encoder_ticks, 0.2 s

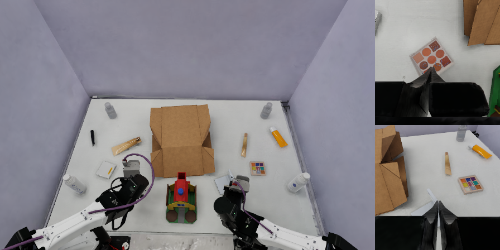R joints 61 53 13 12 71 27, 234 -208 124, 96 -22 -15, -22 -98 0, 0. L joints -45 59 27 -21 -35 -35, 225 201 63, 75 7 -66, 6 -100 -4, 0. Camera -86 -35 980, 56 2 -83, 2 -100 -1
2746,2651,2197,2184,2855,2352,0,1536,2716,2352,1811,1648,1653,0

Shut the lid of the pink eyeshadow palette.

2746,2651,2197,2184,2856,2352,0,1548,2739,2316,1913,1683,1680,0
